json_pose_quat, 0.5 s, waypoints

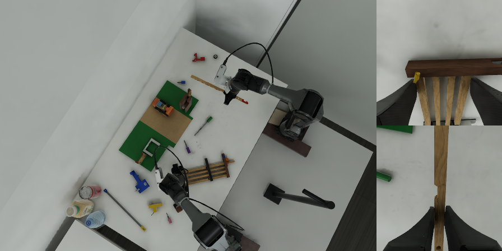R 319 -279 119, 9 1 -100, 10 -100 0, 11. L 307 151 21, -16 -17 -97, 68 -74 2, 65. Camera 291 131 1440, 8 -14 -99, -86 -50 0
{"right": {"position": [0.319, -0.279, 0.119], "rotation": [0.003, -0.998, -0.047, -0.047], "gripper": 0.011}, "left": {"position": [0.307, 0.151, 0.021], "rotation": [0.053, 0.926, 0.359, -0.104], "gripper": 0.065}}

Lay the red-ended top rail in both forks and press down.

{"right": {"position": [0.264, -0.237, 0.132], "rotation": [0.005, -0.991, -0.123, -0.054], "gripper": 0.000}, "left": {"position": [0.304, 0.149, 0.021], "rotation": [0.050, 0.923, 0.364, -0.113], "gripper": 0.025}}
